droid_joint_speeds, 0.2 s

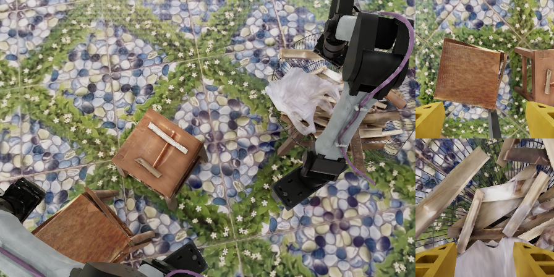R joints -44 117 65 -22 14 29, 261 -537 423, 2 -36 -93, -97 -25 7, 43. L joints 29 90 79 -61 3 8, 301 392 616, 28 10 -96, 35 -94 1, 64. Camera 25 86 1348, 24 -16 -96, -55 -83 0

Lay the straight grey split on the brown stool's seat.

[-0.49, 0.21, 0.35, -0.37, -0.19, 0.39, 0.55, 0.00, 0.00, 0.00, 0.00, 0.00, 0.00, 0.31]
